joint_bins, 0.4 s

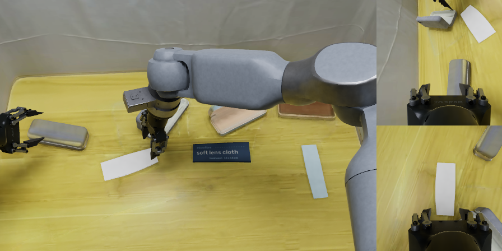R joints 17 67 -82 69 38 -30 -50, 541 -56 69, -1 26 -97, 100 2 -1, 61. L joints 8 -42 42 -65 3 -22 41, 664 181 124, 39 -59 -70, -70 30 -64, 64. Camera 90 0 1012, 44 -16 -88, -35 -94 0

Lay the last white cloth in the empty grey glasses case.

124 131 127 123 129 129 131 143 128 128 128 128 128 128 128 159
